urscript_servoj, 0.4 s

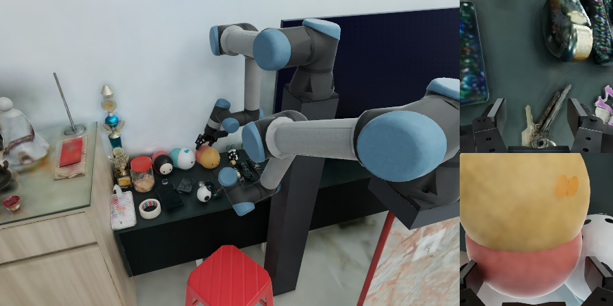R joints -263 11 80 -189 -68 161, 297 -751 233, 39 -7 -92, 82 48 31, 84. L joints -254 28 42 -192 -113 3, 234 -424 208, -24 -58 -78, -95 -2 31, 53. Camera 562 623 1212, -24 -77 -59, -96 29 0
servoj([-4.5852, 0.1901, 1.4044, -3.2914, -1.1854, 2.8042]) # right
rq_move(2) # right
servoj([-4.4285, 0.4961, 0.7299, -3.3530, -1.9738, 0.0496]) # left
rq_move(95) # left

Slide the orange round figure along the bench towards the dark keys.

servoj([-4.5872, 0.2209, 1.3654, -3.2810, -1.1855, 2.8018]) # right
rq_move(1) # right
